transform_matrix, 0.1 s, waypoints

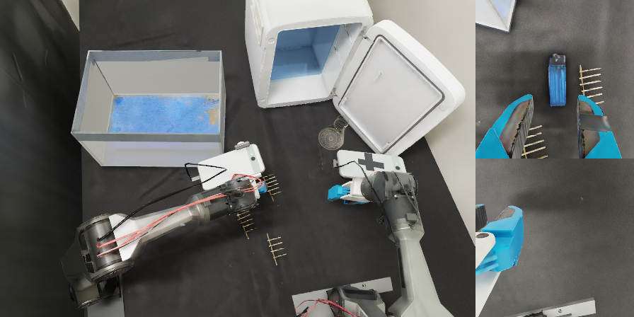R 265 -305 82, 23 -3 -97, -9 -100 1, 29. L 279 -58 62, 31 -6 -95, 28 -95 15, 50. Camera 20 -30 968, 36 1 -93, 7 -100 1
right matrix: 0.970 -0.091 0.226 0.265 -0.085 -0.996 -0.035 -0.305 0.228 0.014 -0.974 0.082; gripper: 0.029
left matrix: 0.910 0.280 0.305 0.279 0.313 -0.948 -0.064 -0.058 0.272 0.154 -0.950 0.062; gripper: 0.050

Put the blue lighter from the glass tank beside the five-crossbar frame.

right matrix: 0.970 -0.092 0.226 0.265 -0.086 -0.996 -0.032 -0.305 0.228 0.011 -0.973 0.082; gripper: 0.030
left matrix: 0.908 0.269 0.321 0.279 0.314 -0.944 -0.097 -0.064 0.277 0.189 -0.942 0.078
